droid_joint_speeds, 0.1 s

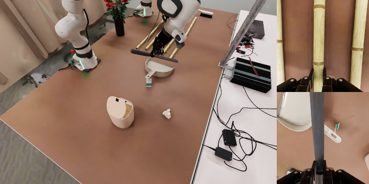R joints 8 25 3 -87 -6 84 -25, 540 -449 244, -42 -17 -89, 57 -81 -11, 17. L joints -22 4 -4 -162 -5 167 68, 332 370 22, 0 -4 -100, -100 -4 1, 20. Camera 817 -1084 770, -32 52 -79, 87 49 -3

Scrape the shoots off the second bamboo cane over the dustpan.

[0.00, 0.00, 0.00, 0.00, 0.00, 0.00, 0.00, 1.00, 0.00, -0.01, 0.00, 0.00, 0.00, -0.01, -0.01, 1.00]
